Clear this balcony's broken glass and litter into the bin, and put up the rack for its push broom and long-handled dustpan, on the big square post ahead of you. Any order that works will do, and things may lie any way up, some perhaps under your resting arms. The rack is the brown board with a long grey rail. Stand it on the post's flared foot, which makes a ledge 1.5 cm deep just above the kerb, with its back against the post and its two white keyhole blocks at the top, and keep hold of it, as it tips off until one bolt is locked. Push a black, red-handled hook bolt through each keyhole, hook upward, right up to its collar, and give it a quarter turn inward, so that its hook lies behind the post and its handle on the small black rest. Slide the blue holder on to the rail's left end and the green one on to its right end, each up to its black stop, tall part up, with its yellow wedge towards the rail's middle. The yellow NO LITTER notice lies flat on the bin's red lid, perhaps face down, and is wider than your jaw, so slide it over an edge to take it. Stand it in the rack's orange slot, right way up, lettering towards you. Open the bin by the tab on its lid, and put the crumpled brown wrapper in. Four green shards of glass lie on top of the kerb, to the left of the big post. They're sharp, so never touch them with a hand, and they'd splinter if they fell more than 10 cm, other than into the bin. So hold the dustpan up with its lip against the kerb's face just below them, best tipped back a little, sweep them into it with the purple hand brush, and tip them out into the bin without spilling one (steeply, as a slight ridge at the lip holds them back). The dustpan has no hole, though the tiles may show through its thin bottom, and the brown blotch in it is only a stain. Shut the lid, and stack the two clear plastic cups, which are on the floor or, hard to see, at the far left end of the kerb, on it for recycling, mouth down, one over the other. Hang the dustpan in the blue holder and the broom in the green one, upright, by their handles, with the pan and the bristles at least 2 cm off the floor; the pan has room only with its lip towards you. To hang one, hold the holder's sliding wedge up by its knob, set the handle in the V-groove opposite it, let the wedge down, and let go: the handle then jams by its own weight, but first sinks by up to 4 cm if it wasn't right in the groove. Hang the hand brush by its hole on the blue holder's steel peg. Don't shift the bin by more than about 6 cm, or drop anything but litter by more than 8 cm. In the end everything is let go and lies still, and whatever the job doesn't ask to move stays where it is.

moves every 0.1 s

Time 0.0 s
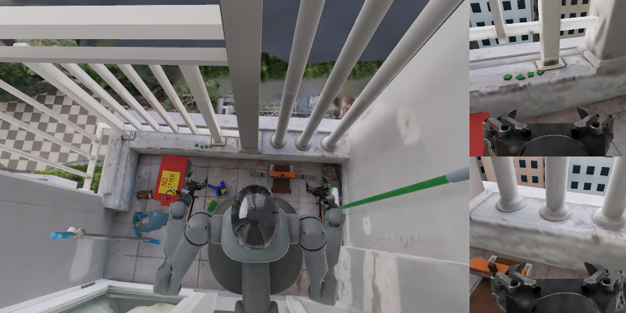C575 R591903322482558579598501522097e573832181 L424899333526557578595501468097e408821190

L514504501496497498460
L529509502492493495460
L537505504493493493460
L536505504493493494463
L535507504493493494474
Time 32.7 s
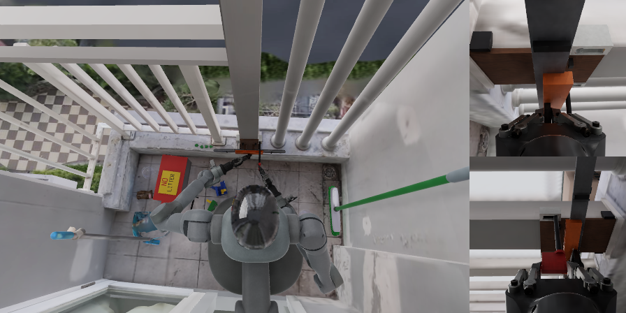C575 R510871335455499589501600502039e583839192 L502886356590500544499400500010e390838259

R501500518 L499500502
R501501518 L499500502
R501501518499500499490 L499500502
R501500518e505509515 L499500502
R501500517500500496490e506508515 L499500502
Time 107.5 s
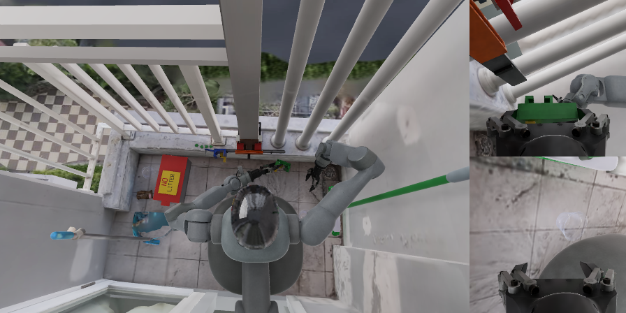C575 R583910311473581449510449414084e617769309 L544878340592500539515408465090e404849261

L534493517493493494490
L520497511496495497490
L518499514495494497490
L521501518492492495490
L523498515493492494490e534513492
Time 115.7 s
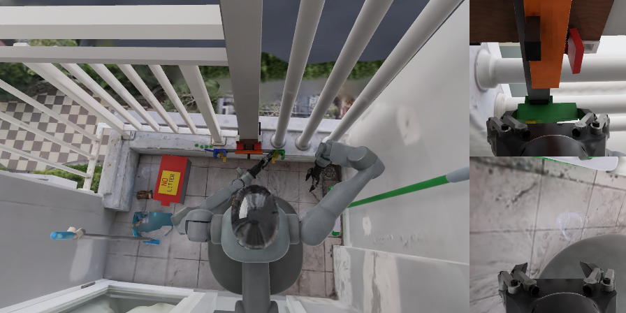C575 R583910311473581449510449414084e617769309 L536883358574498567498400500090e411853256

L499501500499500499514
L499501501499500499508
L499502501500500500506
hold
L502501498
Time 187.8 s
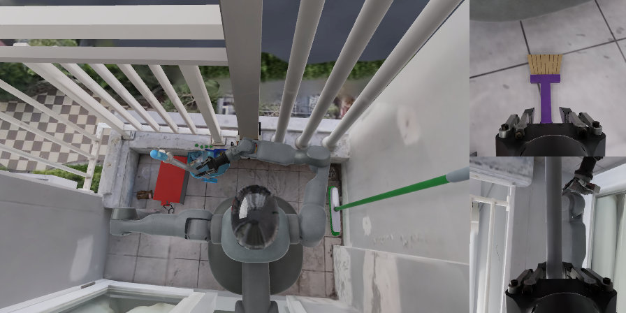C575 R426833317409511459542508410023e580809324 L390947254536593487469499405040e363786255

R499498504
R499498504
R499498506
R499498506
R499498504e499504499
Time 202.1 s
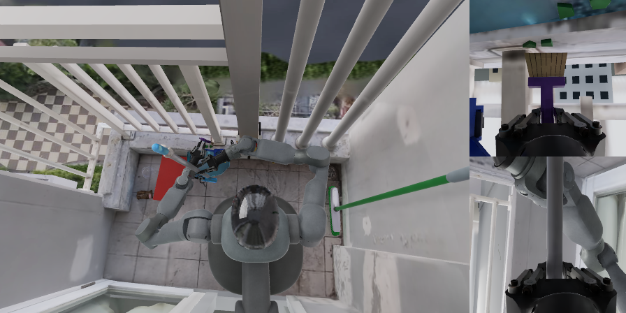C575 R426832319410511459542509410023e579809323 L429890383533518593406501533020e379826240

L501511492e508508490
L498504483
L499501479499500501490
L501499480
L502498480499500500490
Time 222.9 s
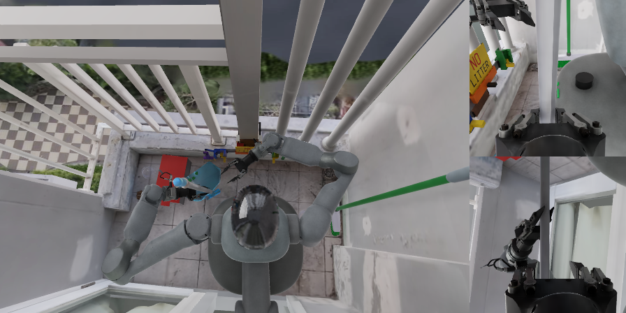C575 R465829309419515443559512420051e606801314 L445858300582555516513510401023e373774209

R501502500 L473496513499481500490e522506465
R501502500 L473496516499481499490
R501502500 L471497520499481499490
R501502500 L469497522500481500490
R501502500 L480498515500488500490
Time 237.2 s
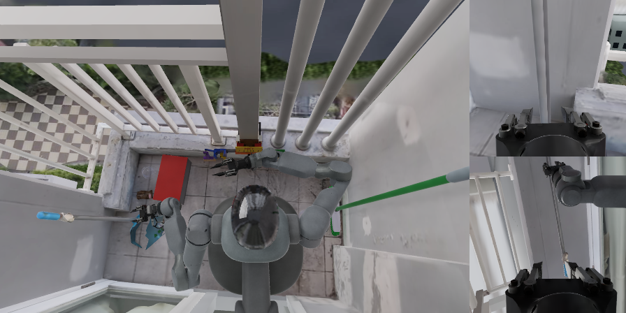C575 R450823318405480475528485405036e604818305 L326883267410542486485501599045e424835193

R489494511486510506500 L517498510490512509500
R490497513486511505500 L516504509488512508500
R492497513485511505500e496526480 L513506509488512508500
R494500513485511505500e496528478 L511509508489513508500
R496501515485511505500 L510512507489513508500
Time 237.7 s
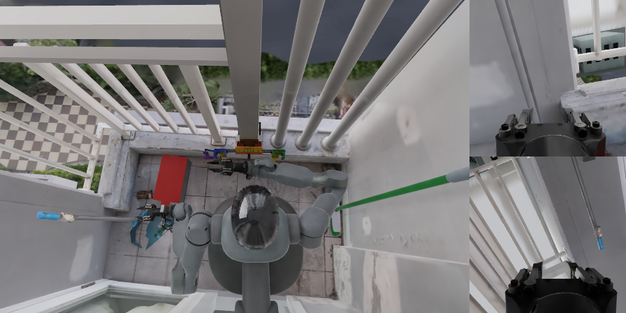C575 R446823325405469500512463408036e602829298 L333884272404527500504517598045e423831189

R497503516485510504500 L508516506488513509500
R498506515485510504500 L506518507488513509500
R499509515485510503500e494524475 L505519504488513508500
R500512514484510503500e494525472 L505518504488513508500
R503515516484511502500 L505518503488513508500e496497499
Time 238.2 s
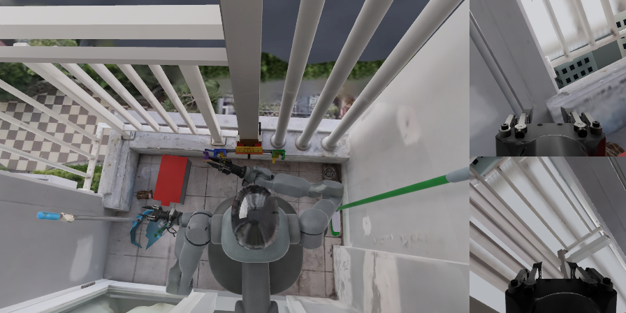C575 R446830335410468530497437422036e599840286 L336891276403511522524541588045e418827189

R504519515484510501500 L506517504488513507500e497497499
R506525514484509501500 L505515501488513507500
R507529513484509500500e495519469 L505514501489514508500
R508533511484508498500e496518466 L505512500489513508500
R510531511484508499500 L505512500489512507500
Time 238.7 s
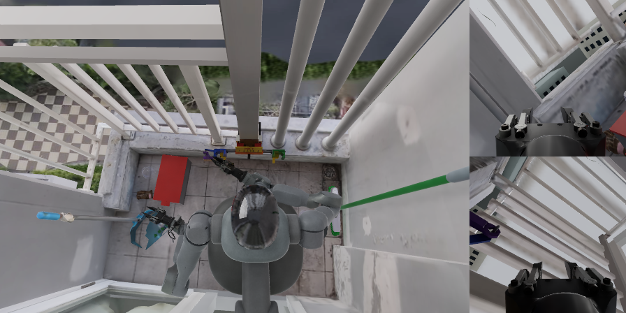C575 R450845342417481552485417446036e597848274 L340898279410504544536561570045e415825188

R508519508490505500500 L503507500493508504500
R508521505490504499500 L503507500493508504500
R511529507487505498500e501506480 L505507502492511506500e497496498
R510526503489503498500e501506479 L502507499493508505500e499497498
R512525504489503498500 L501507497493507505500
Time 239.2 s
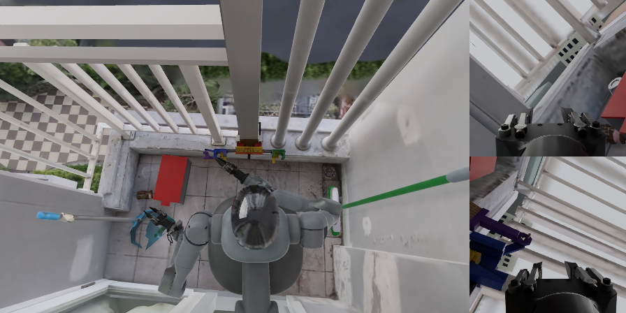C575 R454858344420495560480409465036e597850266 L342901280418502557541573556045e412822188

R515529505487504497500 L504506501491510505500
R513528502488503497500 L502506499492509505500
R514527501488502498500 L503506499492509505500
R517530501486502498500 L504507500491510506500
R514524500489502498500 L502506499493508505500
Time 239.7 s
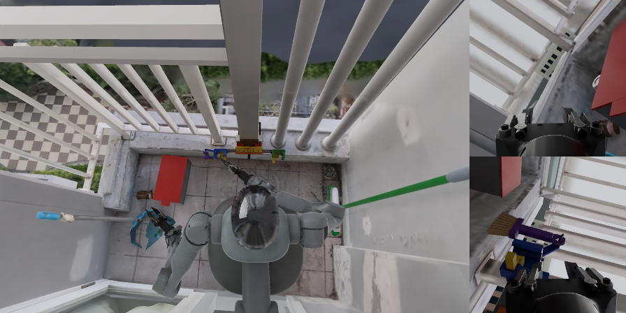C575 R461873345423512563475404488036e600849262 L344904280429504570541583537045e406819189

R515523499488501498500e507498489 L502506499492509505500
R517528498484501498500 L504506500490511507500
R515519501489502498500 L501505498492507505500
R515518500489501499500 L504506498492508505500
R519526497484501499500 L507507500490512507500
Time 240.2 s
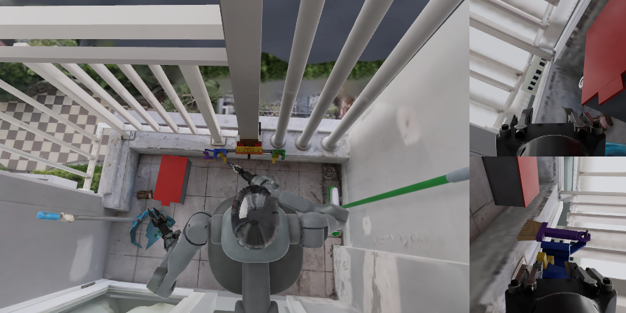C575 R467885343424529558473405513036e603848259 L346907281441508581537591517045e401815190

R516519500490501498500 L503505497493507505500
R506504501 L504505496492507505500
L510506498490511506500
L510507497488513508500
L512508496487513508500
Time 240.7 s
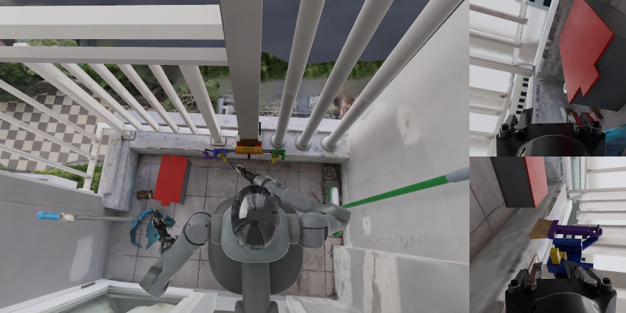C575 R470888343425533557472406518036e605847258 L350910280456517588526596495045e395809192

L513508496487513507500
L514507497487513507500
L515508500488512507500e488483503
L515509502488512507500e488484505
L513509505488512506500
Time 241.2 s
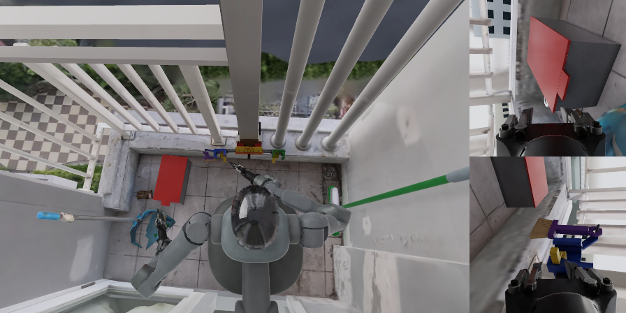C575 R470888343425533557472406518036e605847258 L357915278473534590509594468045e388801195

L511509507490511505500
L510507506493508503500
L508506505494506502500
L506505505495505502500
L505504505496505502500
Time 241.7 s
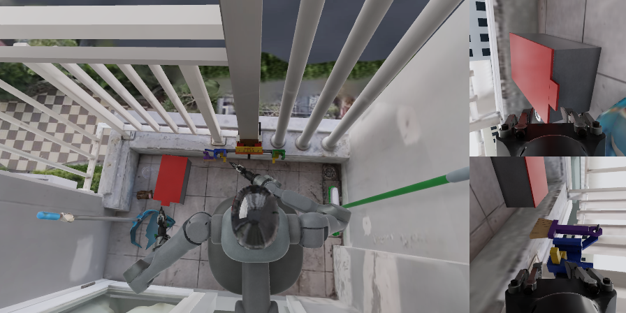C575 R470888343425533557472406518036e605847258 L361919281482544588499590456045e382797199

L505505504496505502500
L505505504496504502500
L505504505497504501500
L505503503498503500500
L502501502
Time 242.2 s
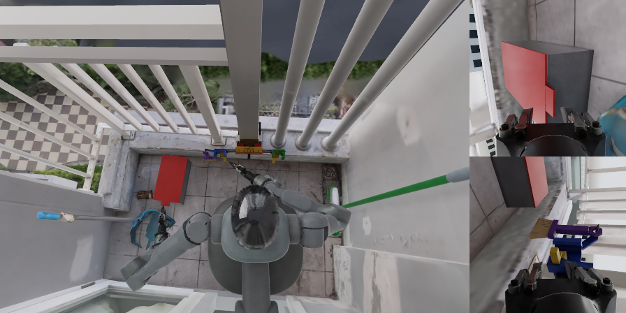C575 R470888343425533557472406518036e605847258 L362921283486548587494587451045e380796202

hold
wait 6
L499506509
L497512519
L495512523
L495511520
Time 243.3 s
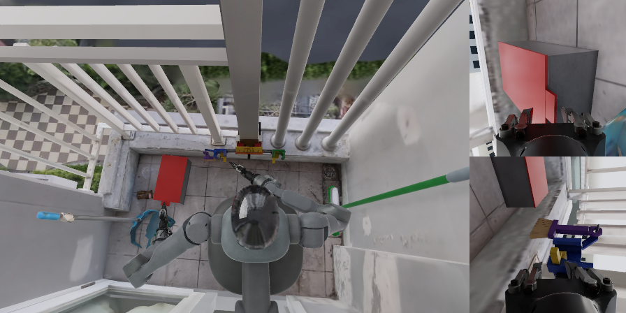C575 R470888343425533557472406518036e605847258 L362926289487548587494587451045e380800204

L496509516
L496506515
L497496509499500500500
L498486504498500501500
L500476503497500501500
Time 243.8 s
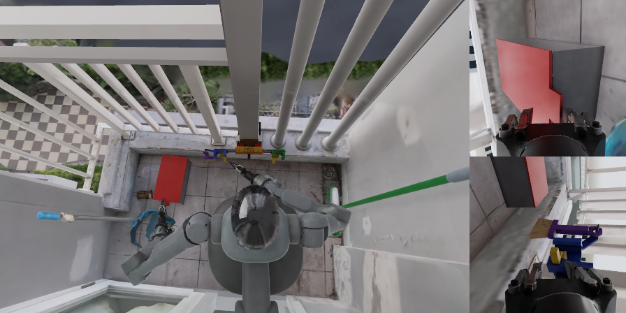C575 R470888343425533557472406518036e605847258 L360924293486551585493585448045e377797207

L502471505
L503459511497501500500
L503450514496501500500
L506446521496501500500
L508446524497501500500
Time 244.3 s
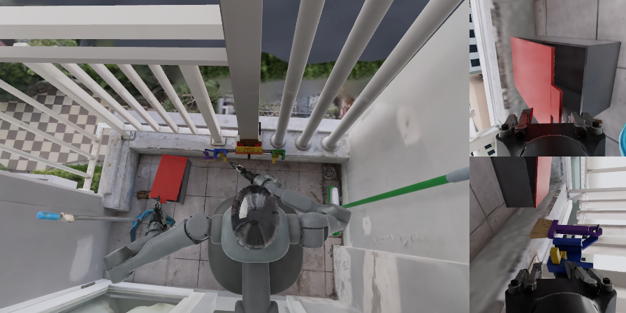C575 R470888343425533557472406518036e605847258 L360904296485559580492580440045e371772212

L509447528497501500500e512456484
L508447531497500500500e521465471
L506447534498500500500
L507449538498501501500
L507452539497501501500e518491478
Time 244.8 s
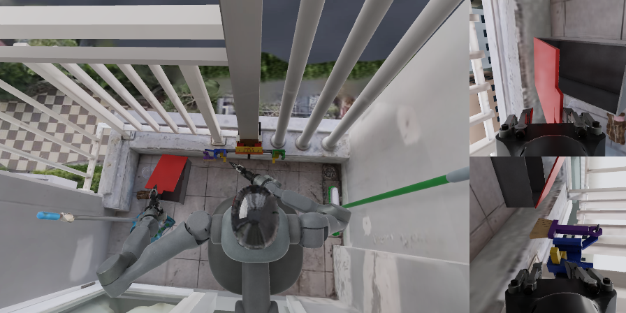C575 R470888343425533557472406518036e605847258 L362881310484566573492573432045e377755205

L507454540497501501500e517502476
L507455545498501501500
L507458547497501501500
L508463548496501501500e491524504
L508466549496501501500e487534508
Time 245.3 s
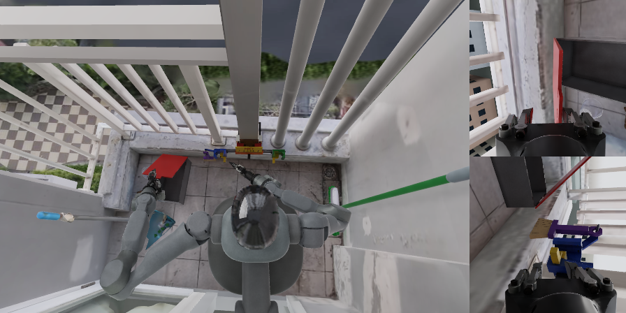C575 R470888343425533557472406518036e605847258 L365864329483574565491565424045e378760202

L507470548499501501500
L506477543499501501500
L503483534498500500500e484526523
L502484536498500501500e484529526
L502486538498500501500
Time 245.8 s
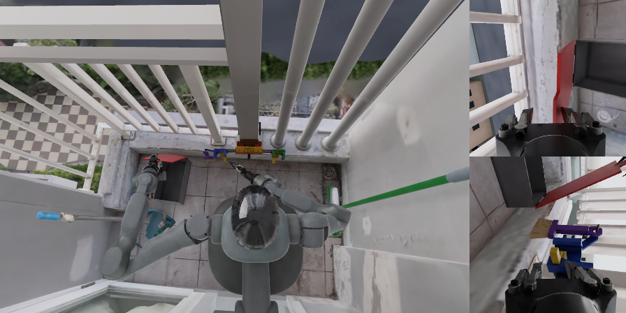C575 R470888343425533557472406518036e605847258 L369855348483577561489560421045e370772215

L502487537498500501500
L501490536497499501500
L501492537497499501500
L501493537498500500500e490508541
L500497536497500500500
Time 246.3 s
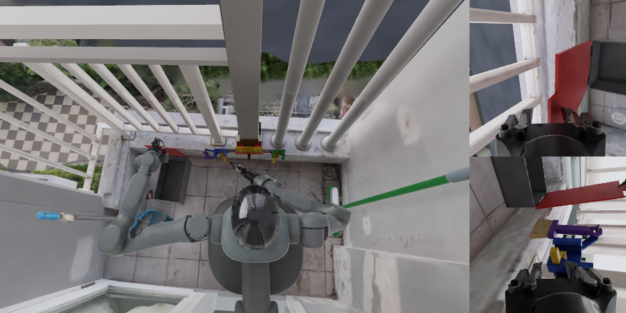C575 R470888343425533557472406518036e605847258 L372852366483581556488555417045e363775236

L500500535497499501500
L500501532497499501500
L499500522
L498500518499499500500
L498501516
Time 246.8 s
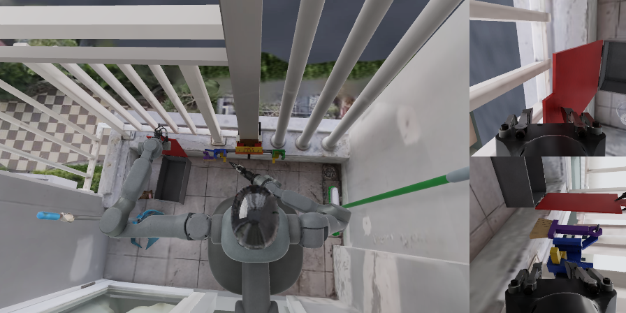C575 R470888343425533557472406518036e605847258 L373853378482583552488551415045e362776252

L499501515499499500500
L498501511
L498500507
L498500506499500500500
L498501507
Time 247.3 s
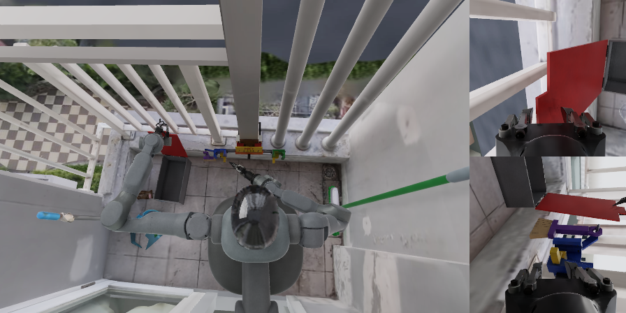C575 R470888343425533557472406518036e605847258 L374854382482584550488549414045e362775259

L499500508
L499500507
L500500508499499500500
L499500506
L498499503
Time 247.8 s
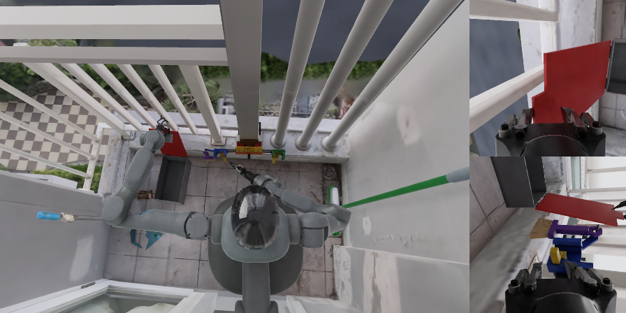C575 R470888343425533557472406518036e605847258 L374855386481585549488548413045e363775262

L497499501
L498499501
L498499501
L498499501
L498499500
L498499500
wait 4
L502487493
L505475486
L506474484502498496535
L505481483503495492535
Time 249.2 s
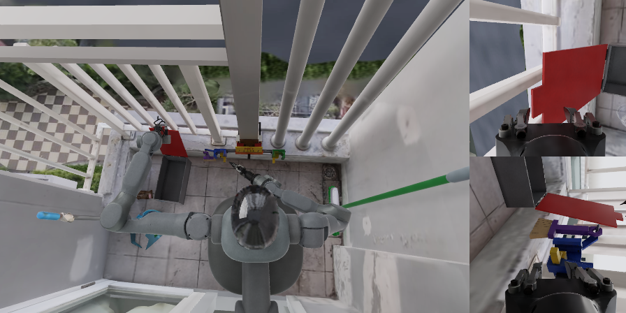C575 R470888343425533557472406518036e605847258 L375847380483585550493549413063e362776256

L498491481503491489525
L497497482503489486508
L493503482504488486500
L491505482504487487500
L490512479504487488500
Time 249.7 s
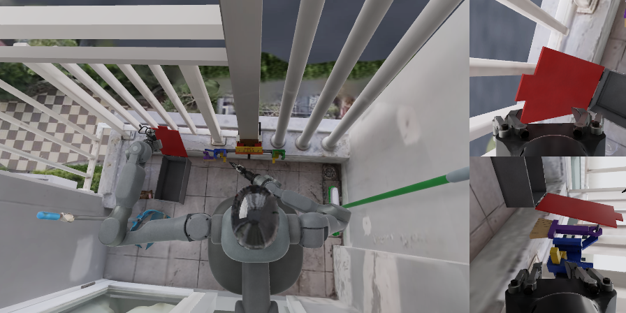C575 R470888343425533557472406518036e605847258 L372847371493585553524553419079e362777242

L489514480505487488500
L487520478504486489500
L486523479504485489500
L486526479504486490500
L484527479504486491500
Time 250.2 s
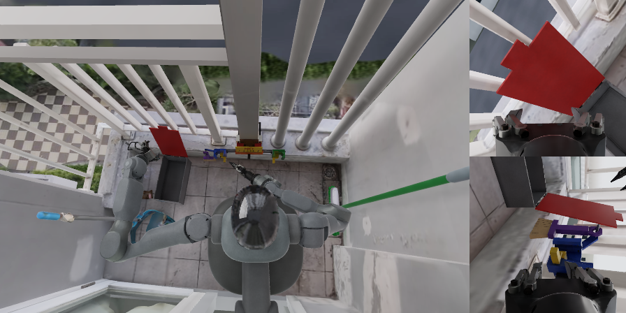C575 R470888343425533557472406518036e605847258 L364858361496581559555551434079e365778228

L490519485502491494500
L490520486502491495500
L487522486505488494500
L489521484503490495500
L489520485503490494500
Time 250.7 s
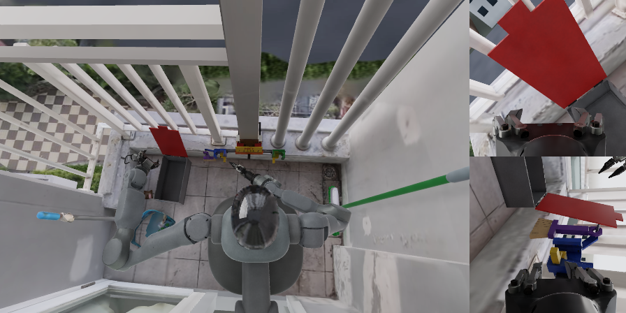C575 R470888343425533557472406518036e605847258 L358868354493578563571548449079e368781220

L487522485505487493500
L488520484502489496500
L490519485502489496500
L488521485505486494500
L493519485503491495500
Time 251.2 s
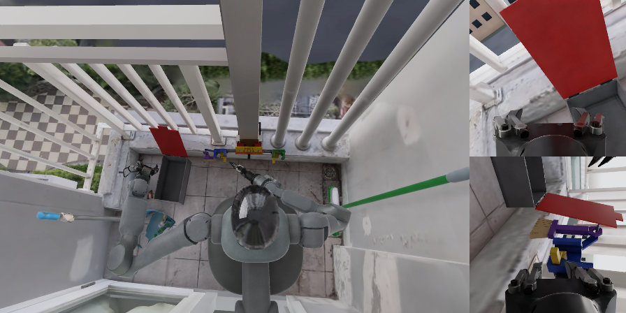C575 R470888343425533557472406518036e605847258 L351878346485574565585543470079e371786214

L492517487503490496500
L488518486505485495500
L486526478505483494500
L486524479505483495500e510515488
L488523481505482495500e510516491
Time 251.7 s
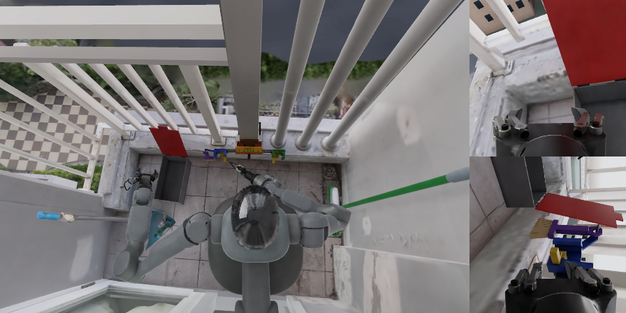C575 R470888343425533557472406518036e605847258 L344888338473570566593537499079e376794207

L489523482505482495500
L489523483505483495500
L489522484504483495500
L489521485504482494500
L490521486504482494500
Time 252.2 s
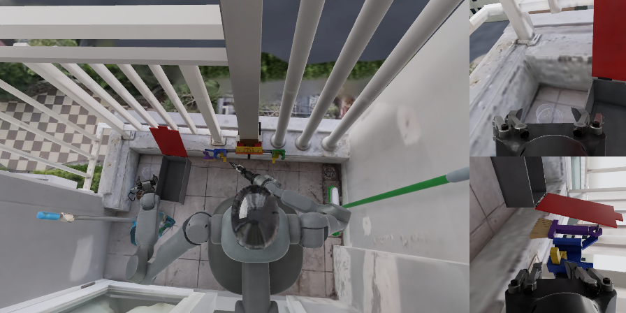C575 R470888343425533557472406518036e605847258 L337899329459568560591527532079e383807204

L490521486503482494500
L490521487503482494500e512524502
L490520488503482494500e511522504
L491520488503483494500
L491520488502483494500
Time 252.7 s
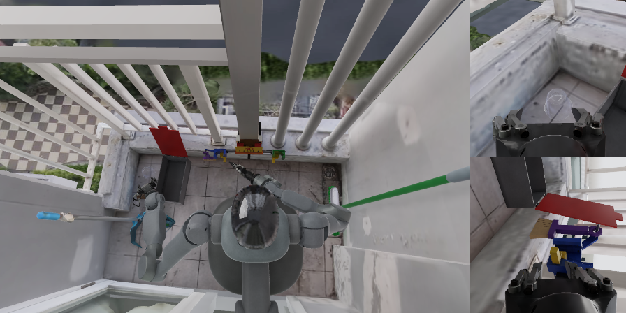C575 R470888343425533557472406518036e605847258 L332910322448571548577515561079e390819205

L491520488502482493500
L491519489502482493500
L490519488501482493500e506517513
L490518488501482492500e502513514
L489517489500483492500
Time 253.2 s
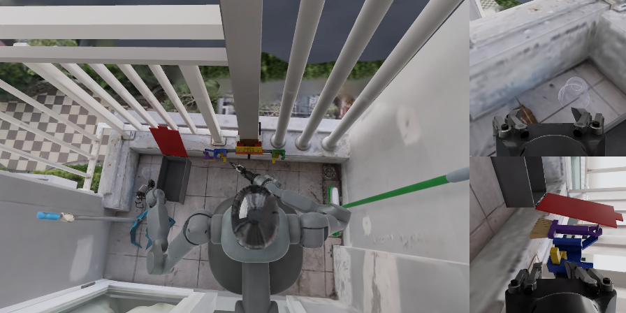C575 R470888343425533557472406518036e605847258 L327920316446578532554504584079e395830210

L489517489500483491500
L490518489500483491500
L490519489499483491500e498510519
L491520489499484490500e493506521
L487519491499484491500
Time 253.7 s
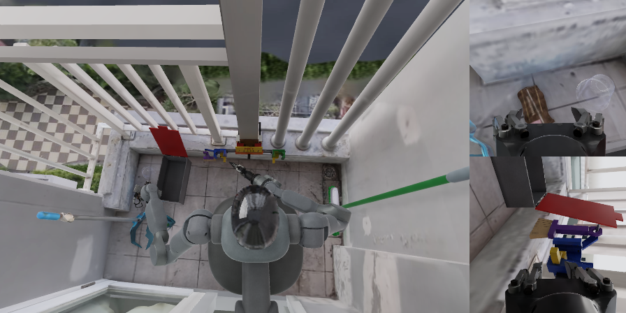C575 R470888343425533557472406518036e605847258 L323930310453587515527498596079e396837221

L488522491499484490500
L490522493498485490500
L490520493498487491500e488499526
L492516496499490493500e486495520
L491513494498493495500
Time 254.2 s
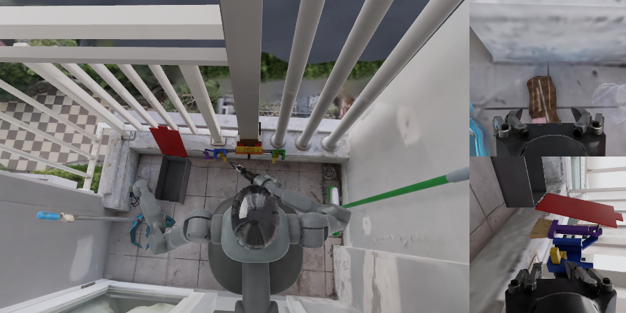C575 R470888343425533557472406518036e605847258 L320940308466594504504497600079e393839233

L495512497499495496500
L496508498499495497500
L497507499499496497500
L496506500499497497500e490493510
L496506499499497497500e489492509
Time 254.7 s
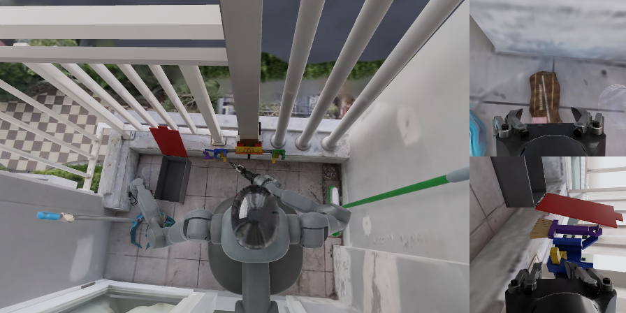C575 R470888343425533557472406518036e605847258 L319945307472596500496499600079e391839239

L495506498499497498500
L497505499500497498500
L498502499
L498499500
L498499501
